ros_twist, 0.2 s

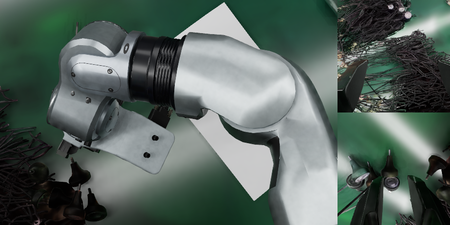R 242 4 60, -2 1 -100, -71 71 2, 25. L 221 288 191, 77 -29 -57, -34 -94 2, 82. Camera 150 -43 717, 13 -6 -99, -30 -95 2

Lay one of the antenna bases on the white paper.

right_twist: {linear: {x: -0.005, y: -0.004, z: -0.118}, angular: {x: 0.00, y: 0.01, z: 0.01}}
right_gripper: {position: 0.024}
left_twist: {linear: {x: 0.000, y: 0.000, z: 0.000}, angular: {x: 0.00, y: 0.00, z: 0.00}}
left_gripper: {position: 0.082}
